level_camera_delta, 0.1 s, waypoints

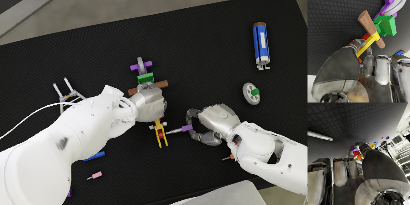R 110 896 159, -51 86 -3, 16 5 -99, 12, tips -39 -86 192, -38 -106 193, -20 -77 100, 0 -78 94, 18 -84 82. L -8 875 242, 2 85 53, 95 -18 25, 11, tips -40 86 190, -40 106 191, -22 77 101, -3 78 96, 16 84 85. Camera 940, 0 97 26, 100 0 0

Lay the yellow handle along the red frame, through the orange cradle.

R497499499504500500488t500500500l500500500 L500500500502500500489t500500500i500500500r500500500
